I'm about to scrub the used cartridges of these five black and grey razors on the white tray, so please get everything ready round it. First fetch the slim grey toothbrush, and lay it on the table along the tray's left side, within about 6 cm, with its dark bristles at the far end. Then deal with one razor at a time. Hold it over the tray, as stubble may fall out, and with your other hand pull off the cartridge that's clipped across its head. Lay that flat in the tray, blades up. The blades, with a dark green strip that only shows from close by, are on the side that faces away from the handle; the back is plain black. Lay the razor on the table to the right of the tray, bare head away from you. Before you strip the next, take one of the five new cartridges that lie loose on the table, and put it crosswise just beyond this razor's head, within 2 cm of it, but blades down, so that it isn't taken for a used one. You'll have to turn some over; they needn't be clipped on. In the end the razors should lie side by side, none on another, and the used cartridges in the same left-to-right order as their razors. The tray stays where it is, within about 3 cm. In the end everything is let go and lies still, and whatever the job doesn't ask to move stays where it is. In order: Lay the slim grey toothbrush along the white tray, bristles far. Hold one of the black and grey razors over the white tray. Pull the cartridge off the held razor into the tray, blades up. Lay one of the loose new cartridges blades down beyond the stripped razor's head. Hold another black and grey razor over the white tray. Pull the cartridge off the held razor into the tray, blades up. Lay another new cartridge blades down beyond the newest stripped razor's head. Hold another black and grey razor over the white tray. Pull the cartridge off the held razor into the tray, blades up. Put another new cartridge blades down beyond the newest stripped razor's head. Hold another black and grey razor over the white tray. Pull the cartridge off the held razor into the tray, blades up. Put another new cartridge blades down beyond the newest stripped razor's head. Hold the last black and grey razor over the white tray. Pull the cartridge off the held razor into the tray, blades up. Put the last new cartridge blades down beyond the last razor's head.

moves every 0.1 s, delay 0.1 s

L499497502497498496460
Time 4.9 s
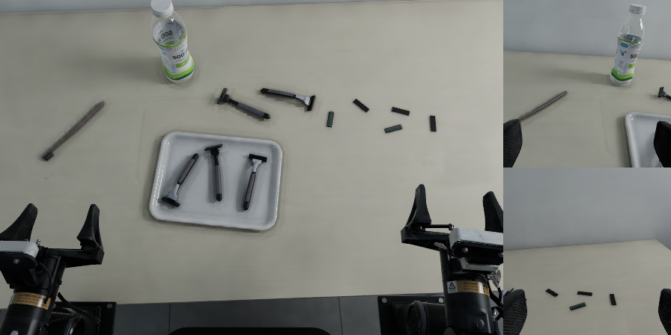C569 R577662300512512599599501488100 L421669298506523597600492496100

L498493503493496493460
L496484511485490484460
L494477517478485475476
L493475529473478467488
L492478538470473464500
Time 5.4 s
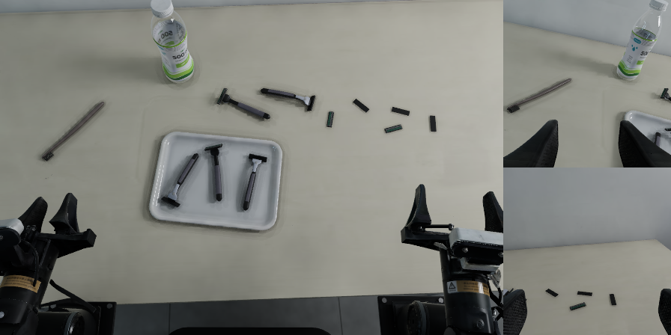C569 R577662300512512599599501488100 L419665301501540592597476509046

L489488549470467465500
L486496555470463469500
L484510559471461472500
L483520561472460474500
L481532559474459478500
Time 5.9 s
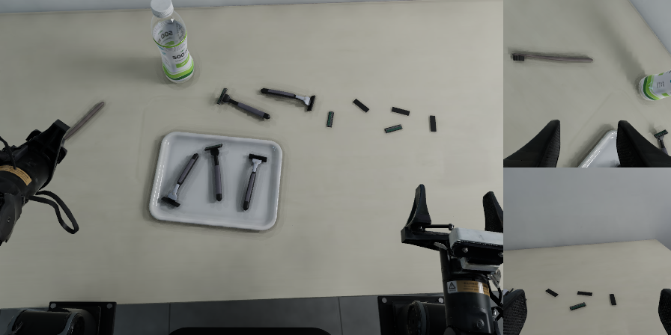C569 R577662300512512599599501488100 L415661323491576564561454564044

L481540555475459481500
L481548548477460485500
L480553543478461488500
L480560536479462491500
L480563531480463493500
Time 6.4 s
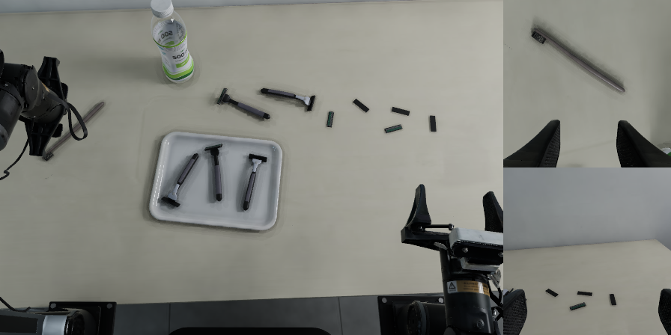C569 R577662300512512599599501488100 L408680345485595526507474596044

L482562522482466496500
L483559516483469498500
L487545508487476499500
L489532504490483500500
L493517500494490500500
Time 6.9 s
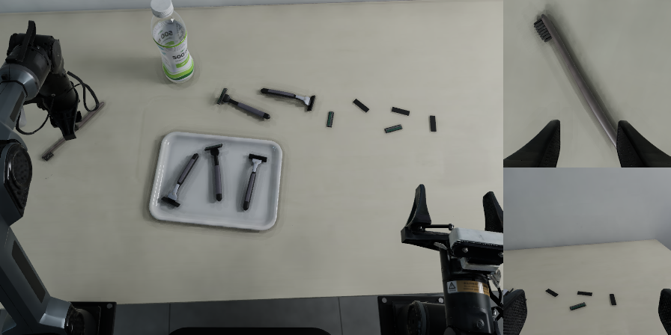C569 R577662300512512599599501488100 L403704354485599498466496594044

L495507499497495500500
L497502498498497500500
L498501498
L498501498
L498502497
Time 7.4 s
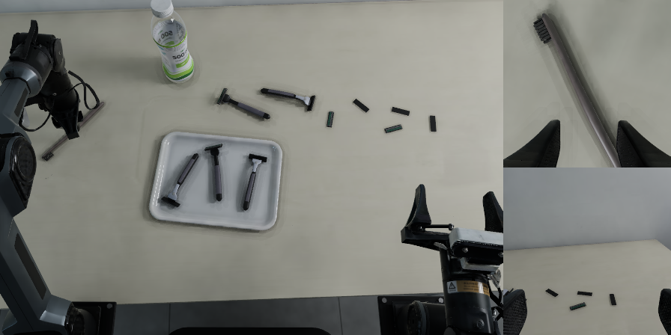C569 R577662300512512599599501488100 L402706355485599495461498592044

L498502498
L499501499
hold
hold
hold
